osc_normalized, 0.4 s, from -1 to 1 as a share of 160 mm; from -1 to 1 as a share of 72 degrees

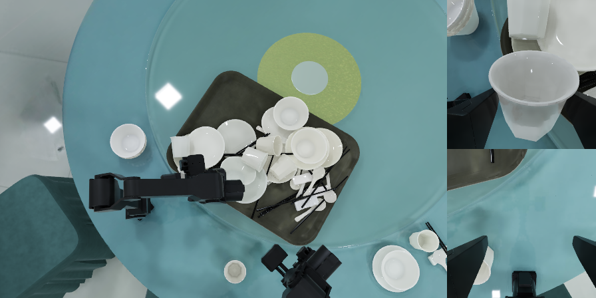R 189 -230 139, 8 0 -100, 0 -100 0, 82. L 176 170 93, 3 49 -87, 79 -54 -28, 55. Camera 131 -35 1147, 17 18 -97, 71 -70 -1

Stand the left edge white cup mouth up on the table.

[0.000, 0.000, 0.000, 0.000, 0.000, 0.000, -0.91, -0.401, -0.181, -0.250, 0.188, -0.242, 0.081, -0.01]
